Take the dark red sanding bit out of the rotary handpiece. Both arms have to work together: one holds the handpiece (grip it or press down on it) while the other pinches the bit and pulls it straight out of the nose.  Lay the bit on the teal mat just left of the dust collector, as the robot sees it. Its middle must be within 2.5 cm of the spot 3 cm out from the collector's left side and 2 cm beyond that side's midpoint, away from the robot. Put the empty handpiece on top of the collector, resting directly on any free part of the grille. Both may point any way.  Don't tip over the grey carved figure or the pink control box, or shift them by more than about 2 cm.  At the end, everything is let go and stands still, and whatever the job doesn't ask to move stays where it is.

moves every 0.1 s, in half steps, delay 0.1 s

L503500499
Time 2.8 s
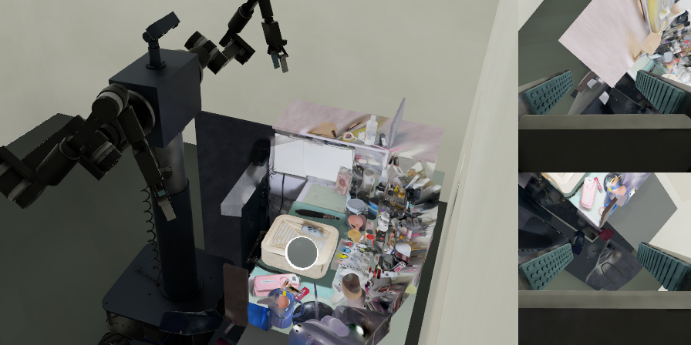C535 R441729525528595491530482406086 L525728760526596487532479408086

L511500498
L524498494504502501500
L536498488506504502500
L550498480506506502500
L559500473508508503500
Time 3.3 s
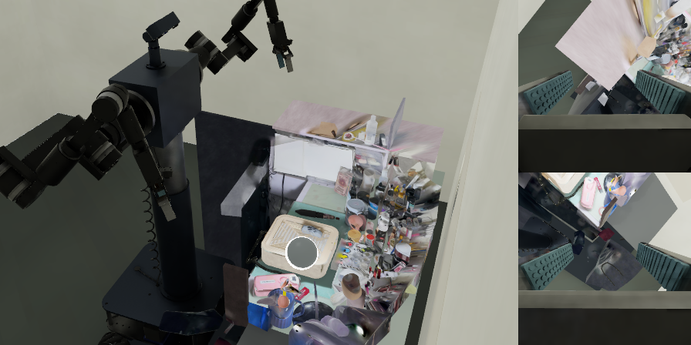C535 R441729525528595491530482406085 L532726757526596488530480407086

L569504463508508503500
L577510452508508501500
L582518438510510502500
L585528425509512503500
L585542414509514503500
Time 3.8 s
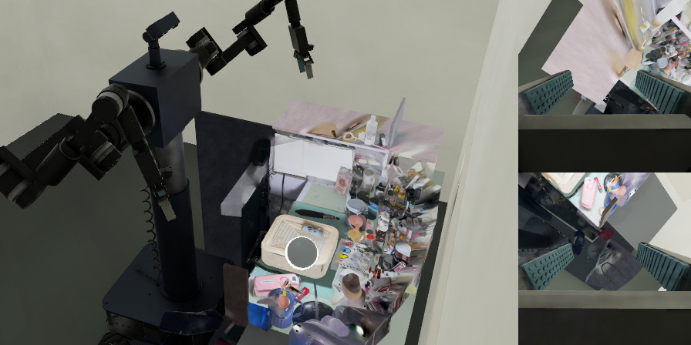C535 R441729525528595491530482406085 L555729740524597492522487403086

L581556402511516504500
L574572391511516504500
L565586381509518503500
L552600374508518503500
L538610371508518503500
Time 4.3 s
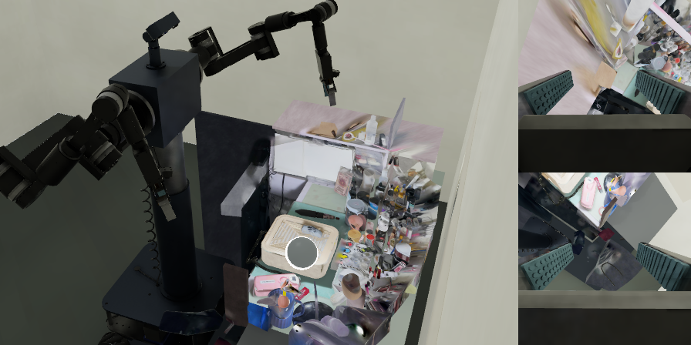C535 R441729525528595491530482406085 L575747710522597496507494400086

L521618372507520505500
L505624370507520505500
L490628375507520505500
L474626380505520504500
L461622390502518505500
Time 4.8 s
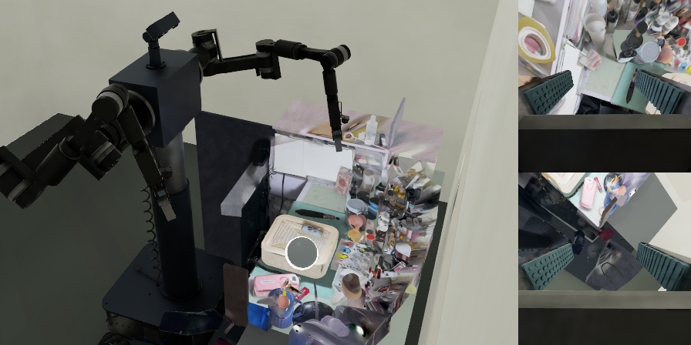C535 R441729525528595491530482406085 L578776678519598497491498400086

L452614399502516505500
L446602410503516503500
L445590424503516503500
L448576438502512505500
L454562451501508504500
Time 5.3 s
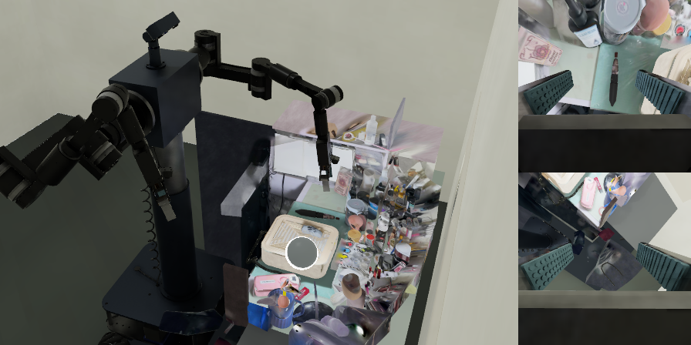C535 R441729525528595491530482406085 L566802653516599495478499403086

L463546467501506503500
L478528485
L490514498
L496508505
L498506506
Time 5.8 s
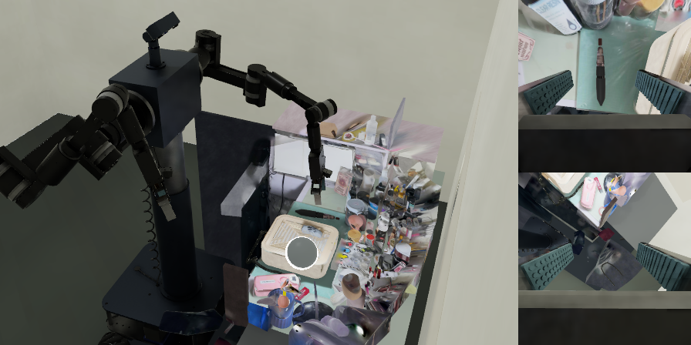C535 R441729525528595491530482406085 L560809646515599495474499403086

L498506506
L496506505
L497504503
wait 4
L500504500500502500493
L502510501500500500493
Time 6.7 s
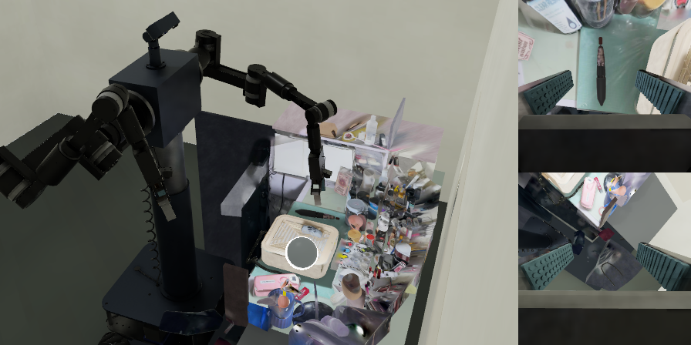C535 R441729525528595491530482406085 L560810646514599495473499404085

L499516502498500499490
L499520502
L501522504501498498492
L499522502501498498494
L499522502499500497491
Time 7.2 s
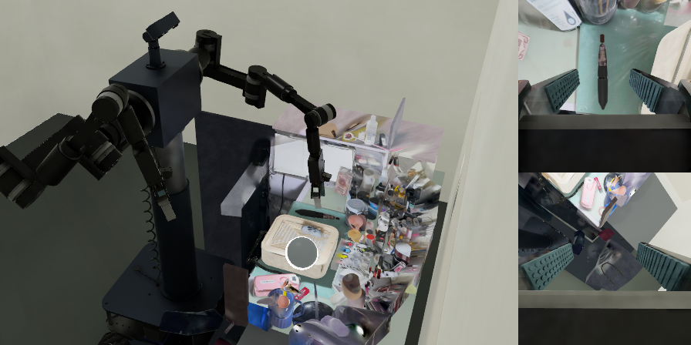C535 R441729525528595491530482406085 L560814647515599495474499404070

L499522502499500497495
L501522503501500498491
L501522503501500498495
L499512502
L499512502498500499495
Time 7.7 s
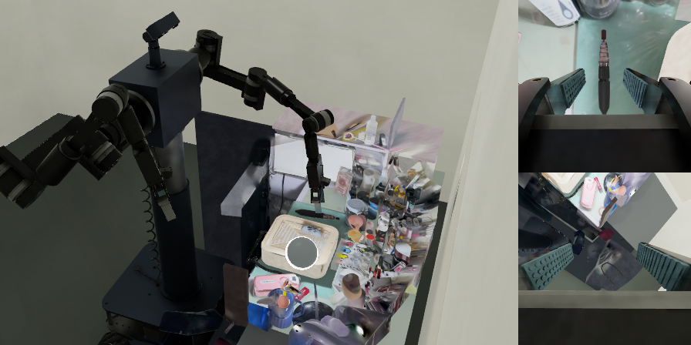C535 R441729525528595491530482406085 L560820648517598495473500404057

L499516502498498499495
L501514503
L500512500500500500495
L499514502501500498495
L499514502
